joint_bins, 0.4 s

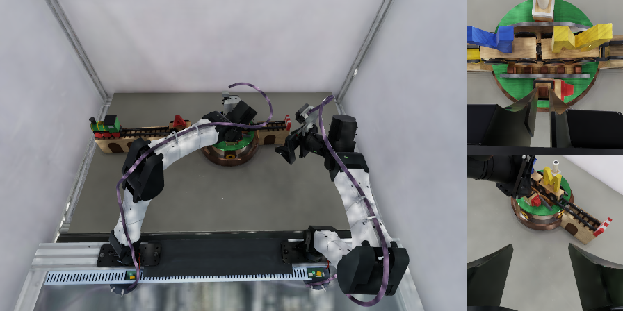R joints -4 56 51 -25 -45 -23, 294 -214 249, 65 67 -34, 72 -69 1, 83. L joints -49 122 109 -43 -34 -39, 406 -35 146, 74 1 -68, 2 -100 1, 13. Camera -184 -23 902, 54 -2 -84, -2 -100 2

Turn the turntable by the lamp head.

128 128 128 128 128 128 255 143 101 83 171 177 190 0
